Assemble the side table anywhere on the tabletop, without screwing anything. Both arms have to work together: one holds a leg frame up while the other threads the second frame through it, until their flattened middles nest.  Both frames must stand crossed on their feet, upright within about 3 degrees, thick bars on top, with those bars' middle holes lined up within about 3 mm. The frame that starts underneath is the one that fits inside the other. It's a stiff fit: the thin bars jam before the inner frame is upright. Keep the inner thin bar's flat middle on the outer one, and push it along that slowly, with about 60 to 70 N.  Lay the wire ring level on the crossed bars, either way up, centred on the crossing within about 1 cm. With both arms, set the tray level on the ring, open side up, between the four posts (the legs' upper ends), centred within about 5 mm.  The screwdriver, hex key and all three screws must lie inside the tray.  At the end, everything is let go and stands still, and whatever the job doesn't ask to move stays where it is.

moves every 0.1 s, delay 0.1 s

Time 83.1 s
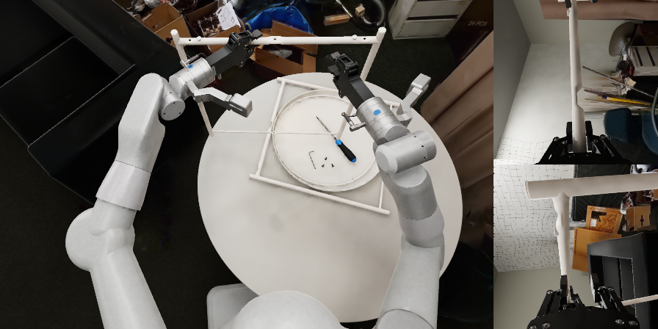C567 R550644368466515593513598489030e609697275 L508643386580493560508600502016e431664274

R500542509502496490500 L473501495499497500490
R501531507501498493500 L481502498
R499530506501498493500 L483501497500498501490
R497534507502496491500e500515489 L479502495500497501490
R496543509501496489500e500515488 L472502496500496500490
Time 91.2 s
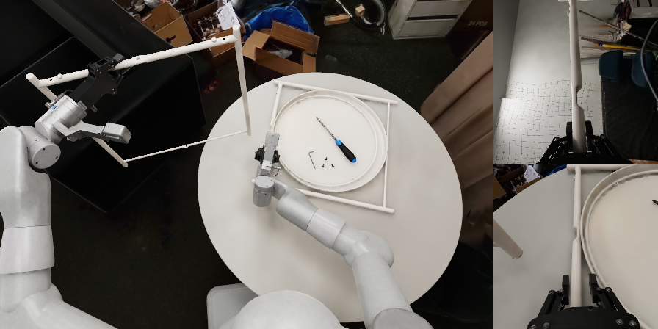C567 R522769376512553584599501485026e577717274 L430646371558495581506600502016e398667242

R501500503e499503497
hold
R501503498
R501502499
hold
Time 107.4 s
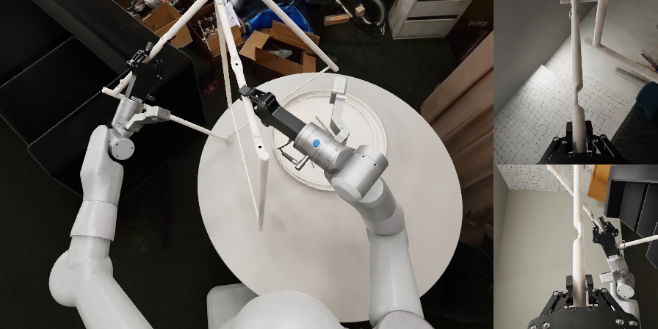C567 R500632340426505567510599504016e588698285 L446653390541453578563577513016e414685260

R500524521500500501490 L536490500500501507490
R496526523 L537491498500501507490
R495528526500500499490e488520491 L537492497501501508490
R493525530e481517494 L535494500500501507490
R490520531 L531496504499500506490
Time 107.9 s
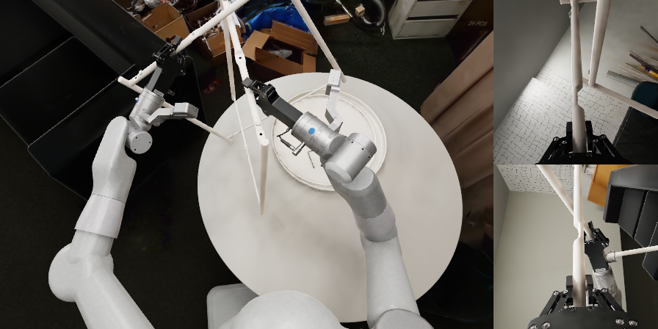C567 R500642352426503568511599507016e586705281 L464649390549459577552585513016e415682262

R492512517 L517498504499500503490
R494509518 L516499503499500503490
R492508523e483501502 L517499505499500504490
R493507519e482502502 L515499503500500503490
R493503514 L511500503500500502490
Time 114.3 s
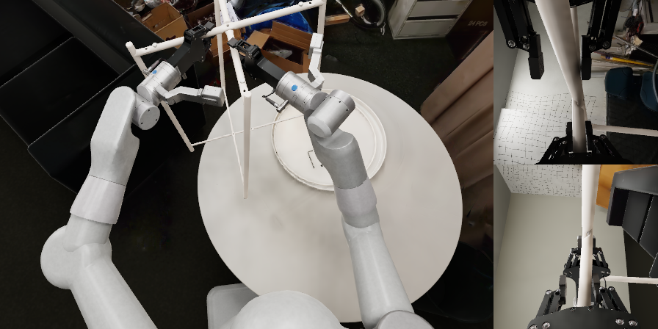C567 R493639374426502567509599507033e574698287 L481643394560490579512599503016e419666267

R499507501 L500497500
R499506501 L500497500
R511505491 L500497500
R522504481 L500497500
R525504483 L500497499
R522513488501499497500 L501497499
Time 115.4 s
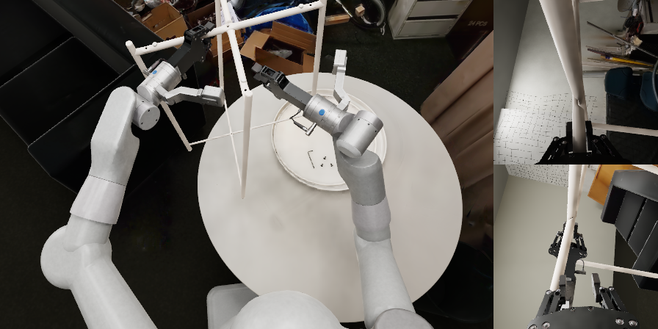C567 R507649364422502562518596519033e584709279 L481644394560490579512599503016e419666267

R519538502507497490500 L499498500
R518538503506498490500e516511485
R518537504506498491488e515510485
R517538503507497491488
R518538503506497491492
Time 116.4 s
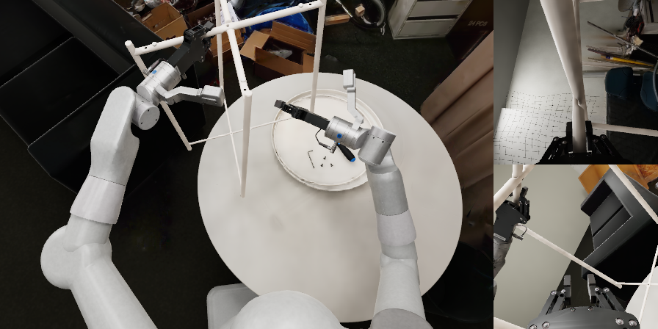C567 R522679364415510552540576551021e602715266 L481643394560490579513599503016e419666267

R520536502506497489500
R520535500505496490500
R520536499506495490500
R519532500505497491500
R519532499505496490500e521483494
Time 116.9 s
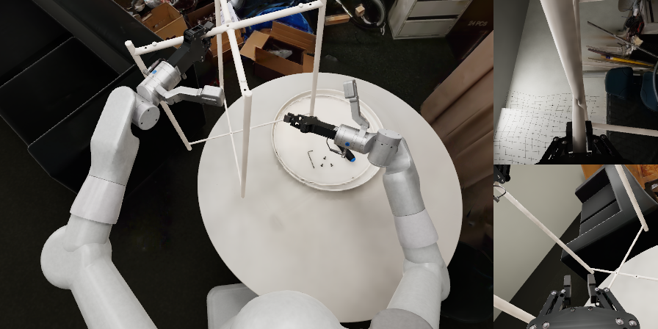C567 R530694363413517545546560565021e614709262 L481643394560490579513599503016e419666267

R521535498506494489500e521481495
R522529500505496490500
R521527499505496490500
R522530497507494489500
R520526498505496491500
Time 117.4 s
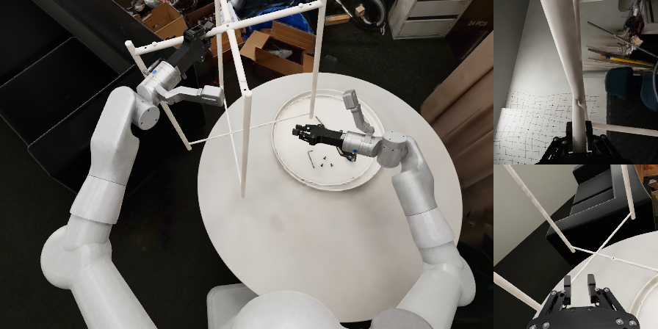C567 R538709360412527538546544577021e621703260 L481643394560490579513599503016e419666267

R520525497505495490500
R522528495506493488500
R520523498505496491500
R520523497505495491500
R523528494506493489500
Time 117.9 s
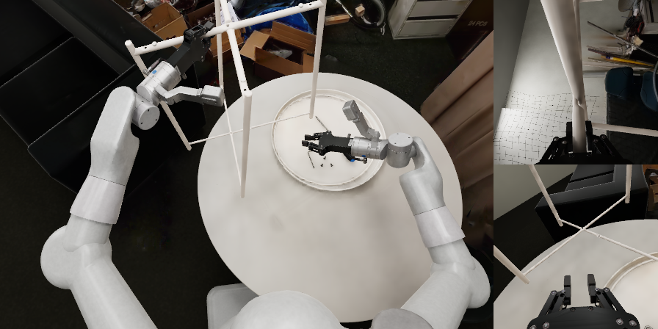C567 R547721358413538531543527586021e625698259 L481643394560490579513599503016e419666267

R520522497504496491500
R520522495504495491500
R523526492506492489500
R520521495504495491500
R520520495504495491500
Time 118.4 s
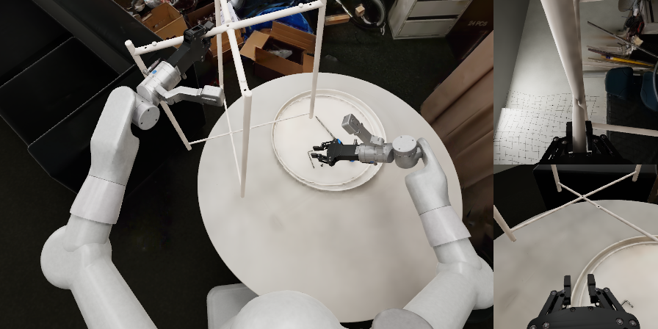C567 R556733354417550525534511593021e627696259 L481643394560490579513599503016e419666267

R523524492506493488500
R520519494504495491500
R520518493503494491500
R524524491505492488500
R519518494504495491500e506489498
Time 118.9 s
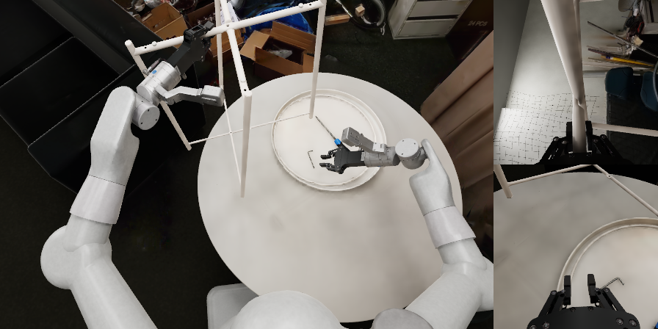C567 R565743350424562519522497597021e628694258 L481643394560490579513599503016e419666267

R520518492503495491500e507488497
R526521490506492487500
R520515493504495491500
R519515491503495491500
R524522488505492488500
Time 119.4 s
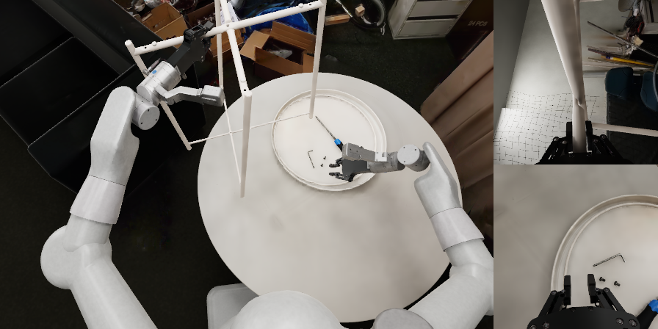C567 R574752345434573516509487599021e631690256 L481643394560490579513599503016e419666267

R518516491503494491500
R517515491503495492500
R519516489504493491500
R520517489503494491500e506490495
R512511494501497495500e504491498
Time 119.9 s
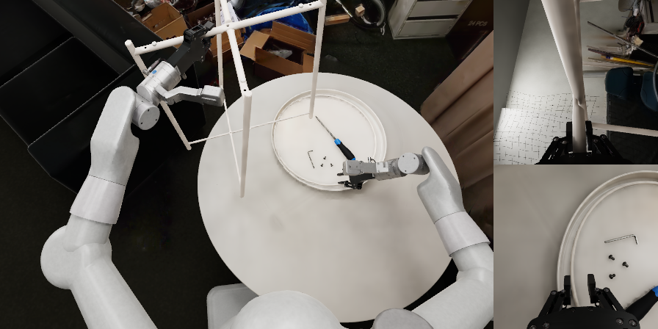C567 R583760340445582514493479598021e633688254 L481643394560490579513599503016e419666267

R511505497502498495500
R511505497503498495500
R511507495502497495500
R510508495501498496500
R508507496501498497500
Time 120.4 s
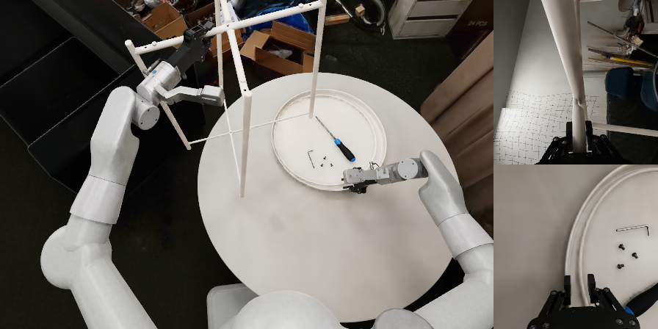C567 R587764338451586514486477596021e634685253 L481643394560490579513599503016e419666267

R508506496501498497500
R508506496501499497500
R508507495501499497500
R506506496
R504503498
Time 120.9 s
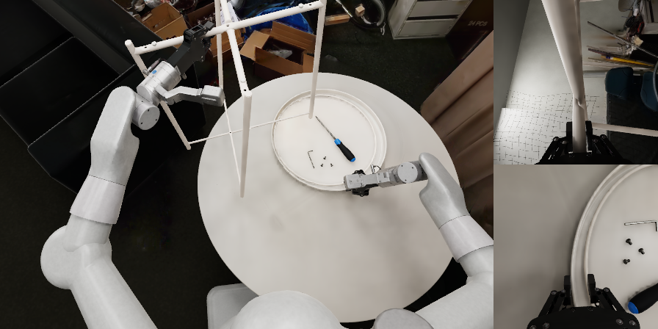C567 R590766336455588514482476595021e635685251 L481643394560490579513599503016e419666267

R503502499
R503502499
R502502499
R502502499
R502502500
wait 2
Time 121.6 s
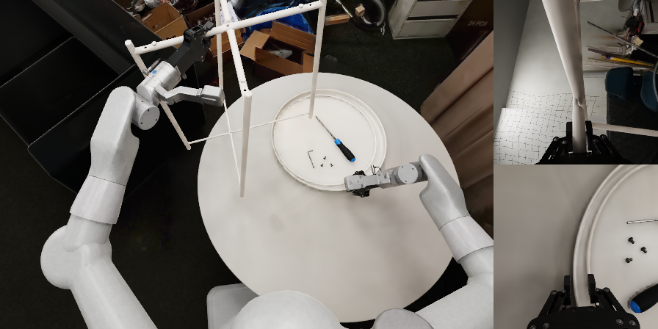C567 R591766336455588514482476595021e635685251 L481643394560490579513599503016e419666267

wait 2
R500509501 L501500497
R500519502 L502500494500501501490
R499522501 L503500492
R499520501 L503501491499502501490
R499511501500500500479 L504502490
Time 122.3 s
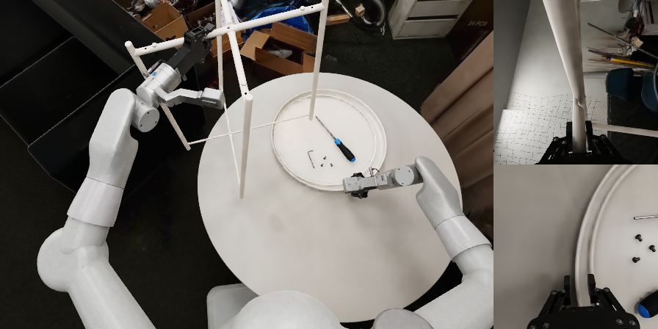C567 R591773337456588514482475595021e634687253 L481643391561490579512599504016e418666266

R499504500500500500479 L504502489500502501490
R499500500500500500490 L504502488500503501490
L504503488
R501500489 L504504489499502501490
R503500478 L504505489499502501490
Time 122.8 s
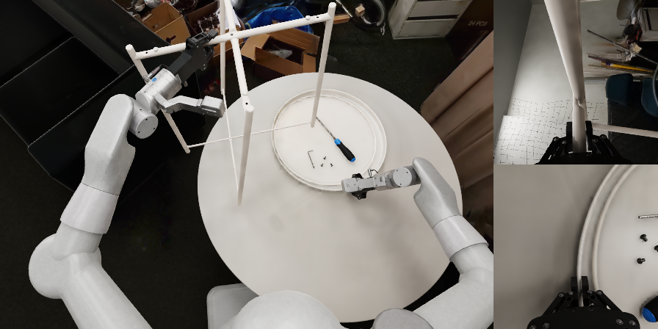C567 R591775336456588515482475595005e634687252 L483641385564490576511599504016e414666263

R507501467 L503506489499502501490
R509501463 L503505489499502501490
R509501461 L503505489499502501490
R509501461 L503506489499502501490
R506501475 L502506494
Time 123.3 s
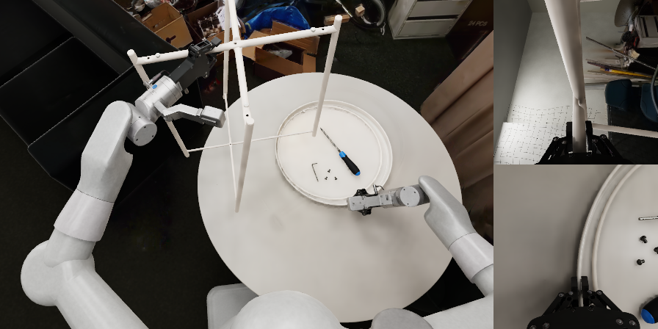C567 R594775321455588515482475595005e640680242 L486641379567490574510599504016e411666260

R506501475 L502506494499501501490
R506501468 L502506491499502501490
R509501460 L503506489
R509501460 L503506489499502501490
R506501475 L502505494
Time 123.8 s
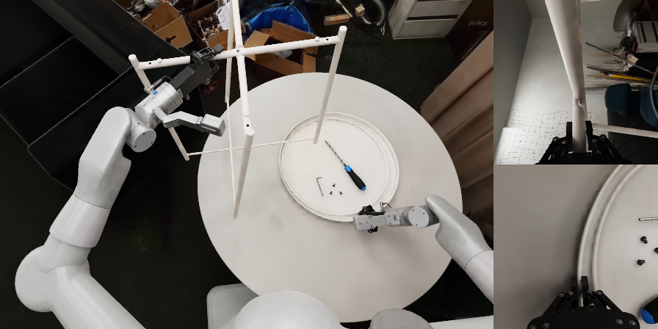C567 R597775307455588515482474595005e643671233 L487642374569491571510599504016e409667258

R506501475 L501506494
R506501468 L502506492499501501490
R508501460 L503506489500503501490
R509501459 L504506489
R509501460 L503506489499502501490
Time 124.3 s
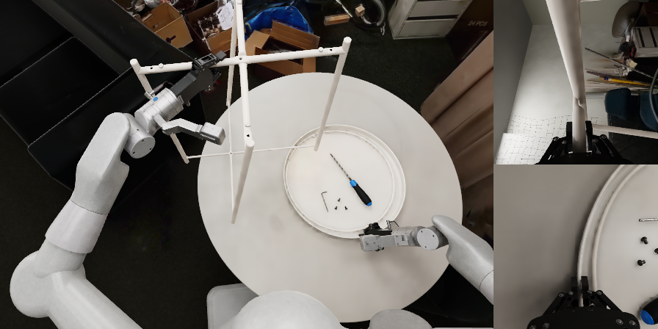C567 R599775292455588515482474595005e643661226 L489642369572491569509600504016e407667256

R509501460 L503505490
R506501474 L501505494
R505501474 L502506494499501501490
R506501468 L502507492499502501490
R508501459e494476496 L503507490
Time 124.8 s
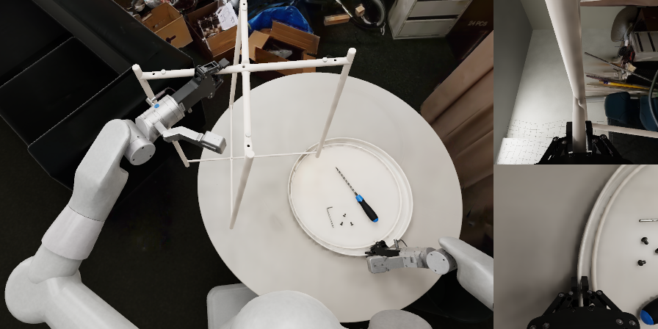C567 R602775277455588516482474595005e642652220 L490642364574492567508600504016e405667253

R508501459e493477499 L503508489499502501490
R506501473 L501507494
R505501473 L501507495499501501490
R506501467 L502508492499501501490
R508501459 L503509490499502501490
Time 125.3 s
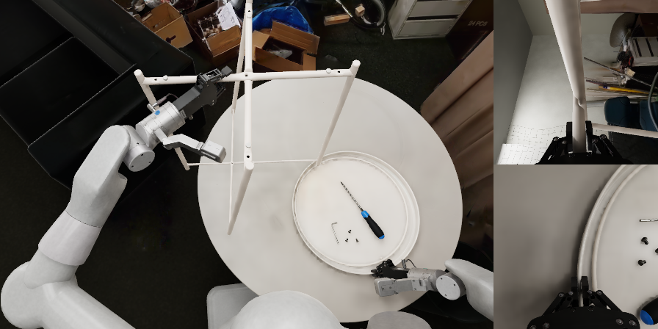C567 R605775263455588516482474595005e640644219 L492643359576492565507600504016e403668251

R508501459 L503509490
R500500500500500500497 L500500500500500500490
R500500500500500500497 L500500500
R498500515504499500497
R497500519 L500503499
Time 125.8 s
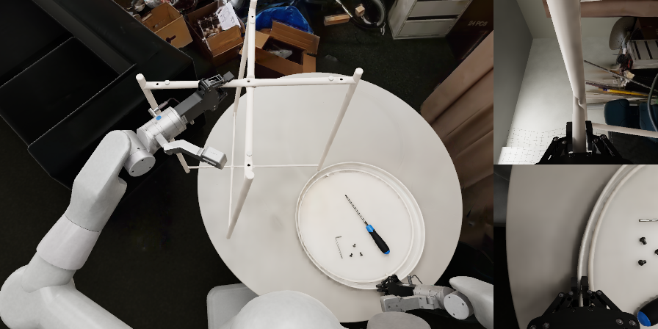C567 R607775254455588515481474595005e639640218 L493644357577492564507600504016e402668250

R498501519 L499503501
R498500517e502505501 L499503501
R500500505 L500503501
R500500502 L500502501
R500500502
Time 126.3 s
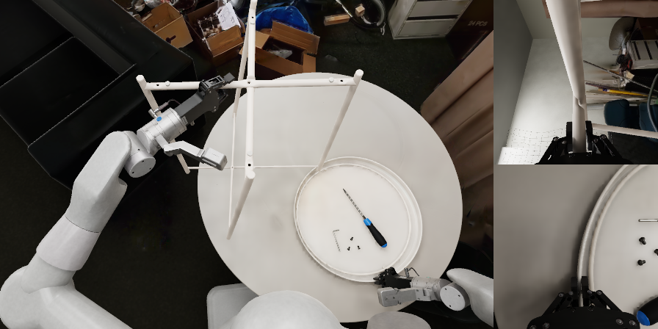C567 R606775259455588516481473595005e639642218 L493644356577492564507600504016e402668249

R501500502
R501500502
R500500502
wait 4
R501500492 L500502498
R501500483 L501504496500501500490
R502500474 L501505494
R501500470 L502505493500502500490
R501501469 L502505493
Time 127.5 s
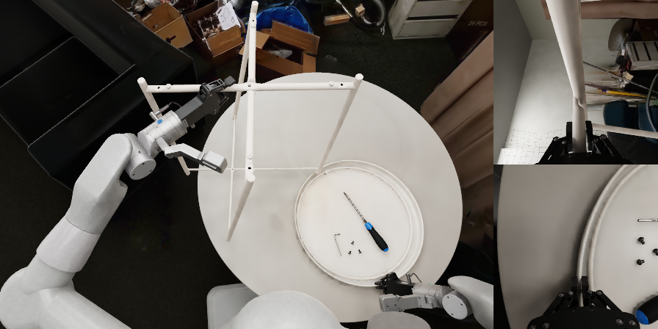C567 R606775254455588518481471594005e639640218 L494646355577493563507600504016e401669249

R501501469 L501506494
R500500500500500500497 L500500500
R500500500500500500497 L500500500
R499500510
R499500509 L501500498
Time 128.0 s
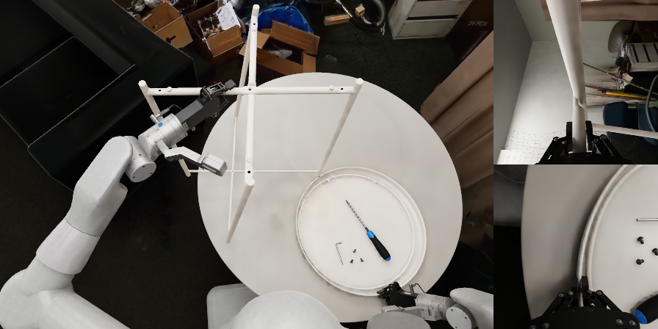C567 R607775249455588518481471594005e638639217 L494647354578493563507600504017e401669248

R500500508
R499500510
R499500507
R500500503
hold
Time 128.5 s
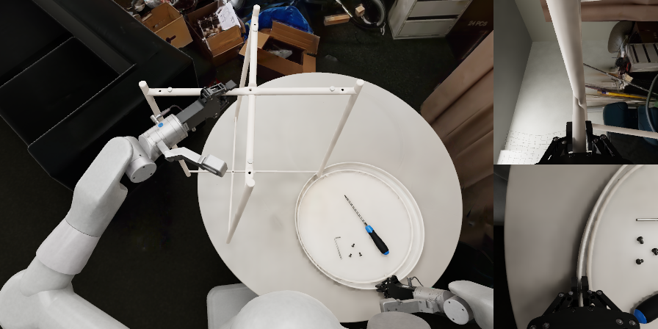C567 R607775253455588519481470594005e638640217 L494647354578493562507600504017e401669248

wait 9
R500497497 L500501499
R500495495
R500494489 L500501499
R499495485 L500501500
R499497482 L500502499
R498498482 L500502499
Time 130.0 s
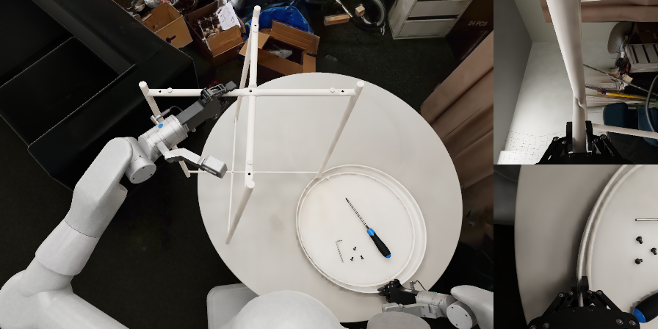C567 R607774250456588519481470593005e637638217 L494647353578493562507600504017e401669247

R498499482 L500503499
R498499482 L500503500
R499499482e498495507 L500503500
R499499482e498495509 L500503500
R498500480 L500504499501501500490
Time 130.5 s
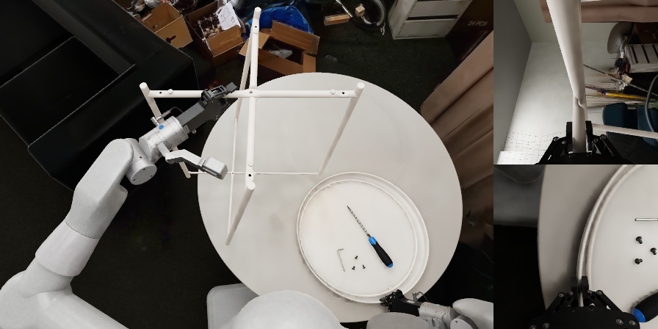C567 R608774242456588519481470593005e637636217 L495647352578493562506600503017e400669247

R498500480 L500505499
R498502483 L500506499
R498505487 L499507498
R498503492499500501515 L500508497
R498501495499500501515 L501509498
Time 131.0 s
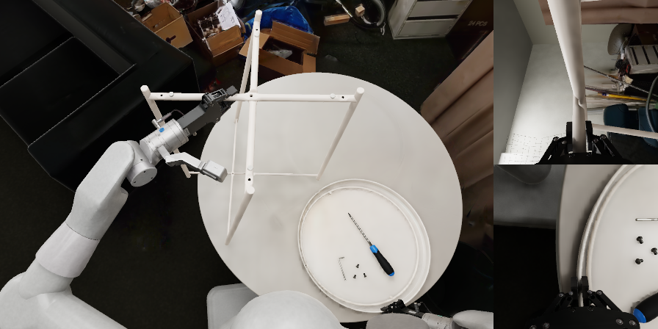C567 R608775236456588519481470593006e637636219 L495649351579492561506600504017e400670246

R498487494499500501511e493487506 L500509499
R499472493e485472506 L500509499500501500490
R491476502498504504500 L500509499
R482486515497509508500 L500509499
R475493523497510511509 L499508500
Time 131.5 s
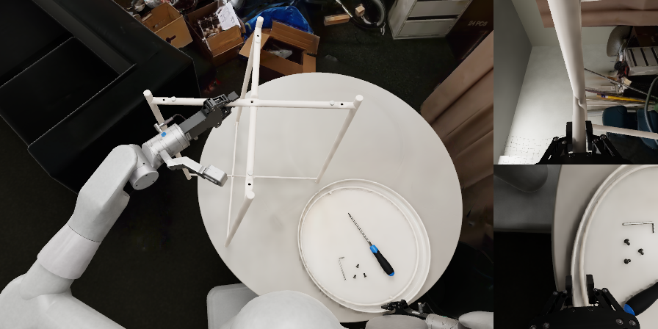C567 R606767237453586521487470595018e634631221 L495653350579493560506600504017e400671246

R474496524497510511509 L500507499
R478497519498508509506 L500506499
R477497520499508510500 L501506500
R474497524498509511500e506512509 L500507500
R478498520498507509500e505511509 L500507500
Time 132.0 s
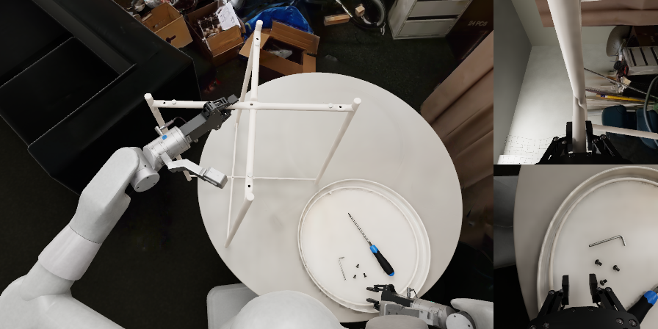C567 R594766250443577527510474596026e636635222 L495655350579493561506600504017e399672245

R478499516498508509500 L500507500
R475498521498510511500 L501507499
R476498518498508510500 L501506499
R477498520498508510500 L501506500
R475497524498509511500 L500506500
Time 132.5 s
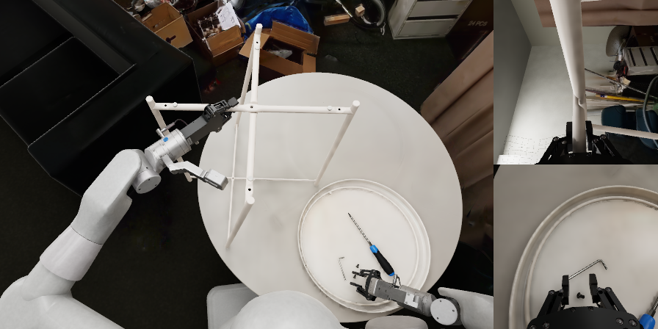C567 R584765261436569535529480593026e639642225 L495658350579493561506600504017e399673245

R477497521499507509500 L500506500
R477498520498508509500 L500506500
R474498523497510510500 L500507500
R475498520498508509500 L500508500
R474497520498508509500 L500507500
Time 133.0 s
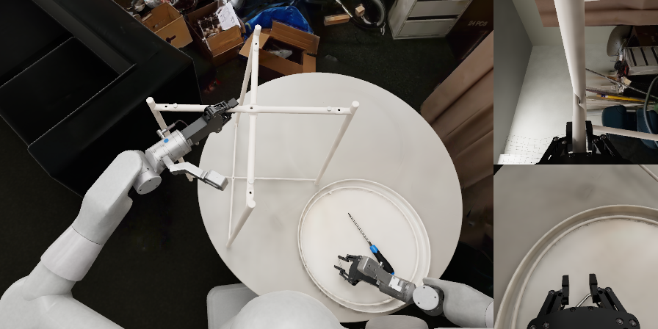C567 R573765273433560543548490587026e642651226 L495659350579492561507600505017e399673245

R473497523497510510500 L500507500
R474497521498509509500 L500507500
R474497521498509508500 L500507500
R472497523497510509500 L501507500
R472496521497509509500 L501507500
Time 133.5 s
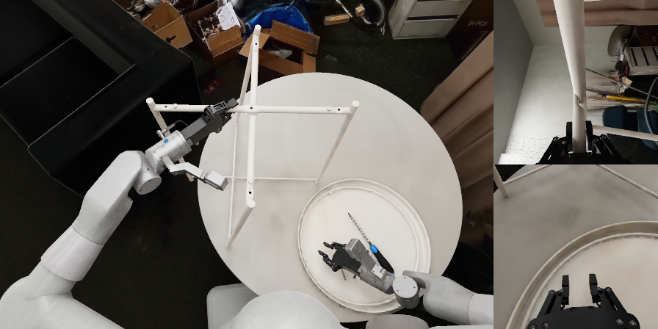C567 R562765284434553552563503577026e643662228 L495659350579491560507600505017e399674245

R471497521497509509500 L500506500
R470497523496510509500 L500505500
R471497521497509508500 L500505500
R470496520497509508500 L500505500
R468497521495509508500 L500504500
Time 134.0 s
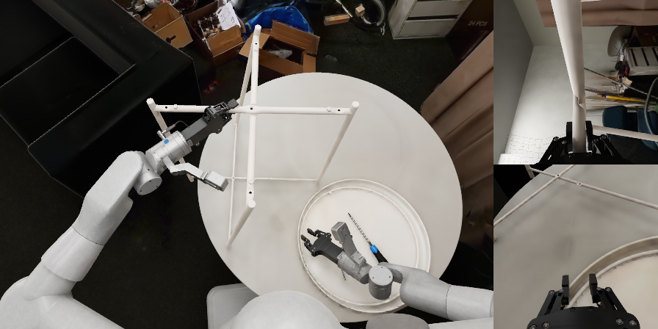C567 R549765295437549561575517564026e642676232 L495659350579491560507600505017e399674245

R468497521495509508500 L500504501
R468496521495509507500 L500504501
R468498520495509507500 L500503500
R467497520495509507500e484539508 L500503500
R467499519493509506500e480540508 L500503500
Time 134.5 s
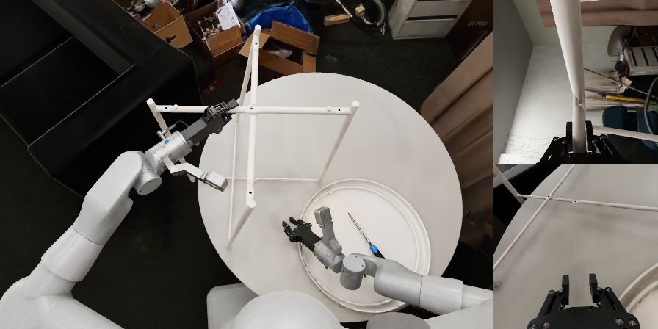C567 R534765306443549566582532547026e637693238 L495659350579491560507600505016e399674245

R466500516492510506500 L500502500
R466499517493509506500
R464498517493508506500
R465499517492509505500
R464498516491508505500
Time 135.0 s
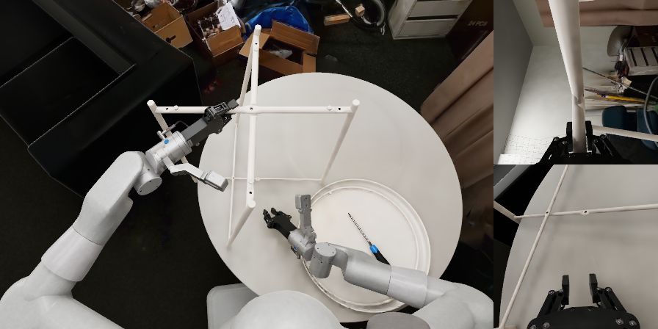C567 R518766315451555568586544527026e624711243 L495659350579491560507600505016e399674245

R463497515491507504500
R465498514491507503500
R467498512492507503500
R477497508495504503500
R481498505495503502500
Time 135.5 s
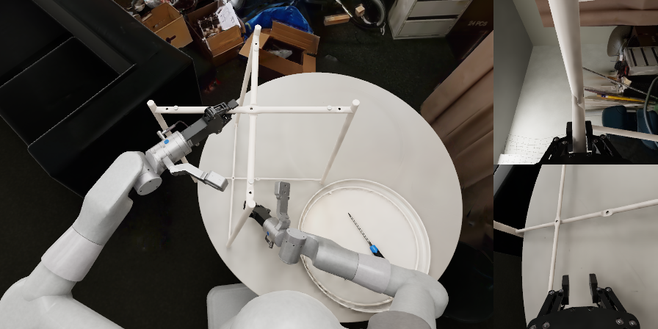C567 R502767321456563564586551508026e607723252 L495659350579491561507600505016e399674245

R485501505494503501500
R484499505495503501500
R488499504497503501500
R490499502497502501500
R493500502497502500500
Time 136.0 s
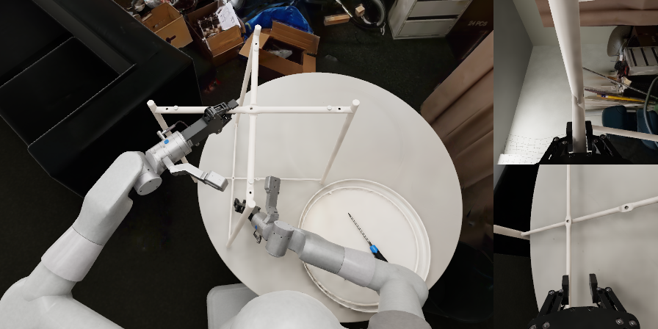C567 R495767323458568560585552500026e598726255 L495659350579491561507600505016e399674245

R494499503
R494500502499501501500
R495501501498501501500
R495500501498501500500
R496500502498501500500
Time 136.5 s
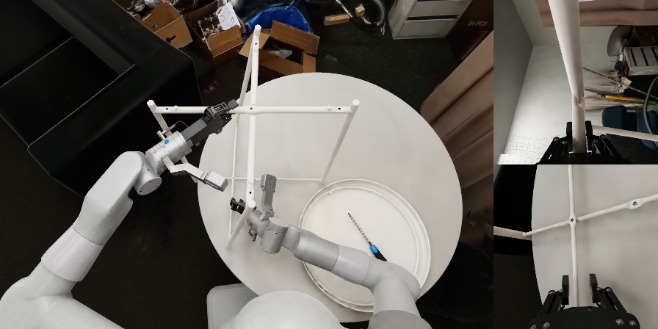C567 R492767324459570559585552496026e594727257 L495659350579491561507600505016e399674245

R498500501
hold
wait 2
R497506504
R493512509
R491513510500499500500
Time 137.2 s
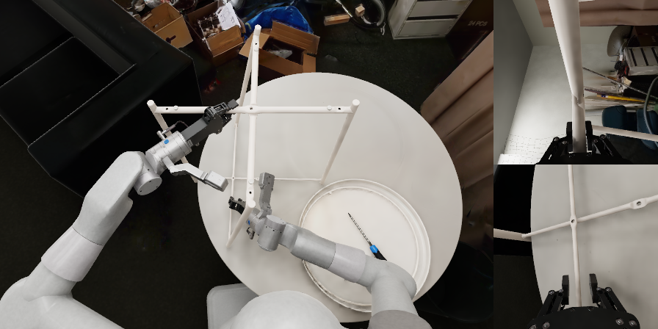C567 R490769325460571558585553495026e592727257 L495659350579491561507600505016e399674245

R492511509
R494508507
R495507505
R496507504
R496506504
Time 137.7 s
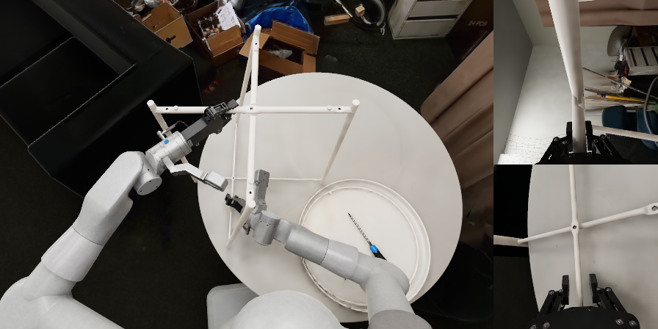C567 R487774329459571557585553495026e588727259 L495659350579491561507600505016e399674245

R497504503
R498502501501499500474
R499501500501499500474
R500501500500500500486
R500500500500500500495
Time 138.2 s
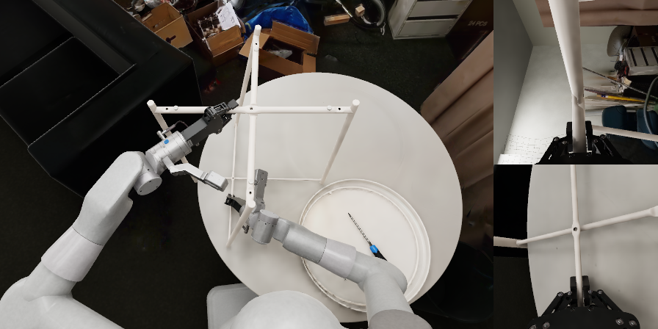C567 R486775330459571557585553496007e587727259 L495659350579491561507600505016e399674245

R500500500500500500494
R500500500500500500494
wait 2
R500501499
R500502498
R500504497 L501500499
R500505497499499499494 L501500498
R500505497 L502500497
R501504497 L503500497
R501504497 L503500497
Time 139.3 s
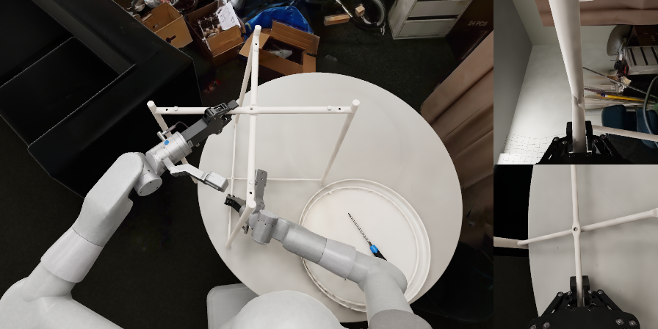C567 R486775330458571557585553497007e587727259 L495659349579492561507600505016e399674244

R501504497 L502500498
R501504497 L502500498
R501504497 L502500498
R501504498 L502499499
R501504498 L502500499
R501504498
R501504498
R501504498
R501504498
R501504498
R501504498
R501504498
R502506497 L500499499
R503508496 L500498500
R503510495498501498494 L500498500
R503510495 L500498500
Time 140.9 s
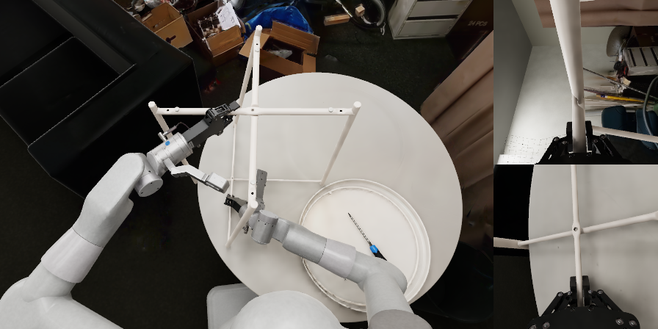C567 R486775330458570557585553497007e587727259 L496659349579492561506600505016e399674244

R503511494 L499497500
R503512493 L499496501
R503512493498499498494 L499496501
R503513492497499498494 L499496501
R504512492497499498494 L498496501
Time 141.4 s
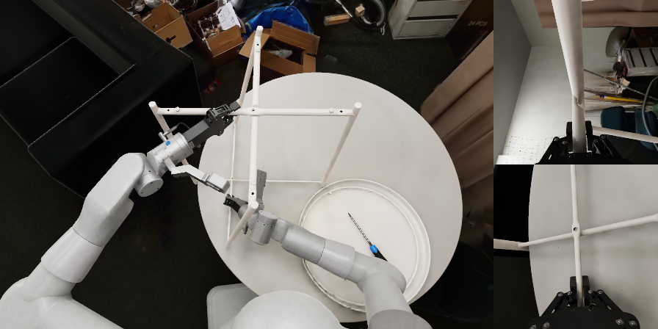C567 R485775330459570558585553496007e586728259 L496660349579492560506600504016e399674244

R504512493497499498494 L498496501
R504512493497500498494 L499496501
R504512493 L499496501
R504512493 L498497501
R504512493 L499497501
R504512493 L499497501
R504512493 L499497501
R504512493 L499497500
R504512493 L499497500
R504512493 L500498500
R504512493 L500498499
R504512493 L500498499
R504512493 L500498500
R504512493
R504512493
R504512493
R504512493
R504512493
R504512493
R504512493
R504512493498500497494
R504513493497500495494
